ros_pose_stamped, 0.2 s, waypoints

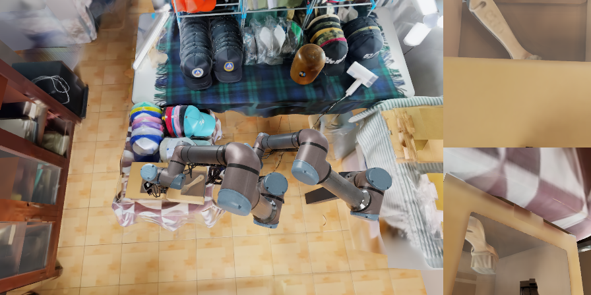R 54 590 88, -49 76 -43, -84 -54 1, 0. L 59 809 106, -1 -7 -100, -100 9 0, 0. Camera -180 516 1456, 31 -1 -95, -5 -100 0
right_pose: {position: {x: 0.0539, y: 0.5903, z: 0.0881}, orientation: {x: -0.742, y: 0.406, z: 0.471, w: 0.253}}
right_gripper: {position: 0.0000}
left_pose: {position: {x: 0.0589, y: 0.8089, z: 0.1056}, orientation: {x: 0.672, y: -0.739, z: 0.023, w: 0.027}}
left_gripper: {position: 0.0000}

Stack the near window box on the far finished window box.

right_pose: {position: {x: 0.0539, y: 0.5903, z: 0.1081}, orientation: {x: -0.744, y: 0.402, z: 0.470, w: 0.253}}
right_gripper: {position: 0.0004}
left_pose: {position: {x: 0.0589, y: 0.8089, z: 0.1256}, orientation: {x: 0.673, y: -0.739, z: 0.024, w: 0.028}}
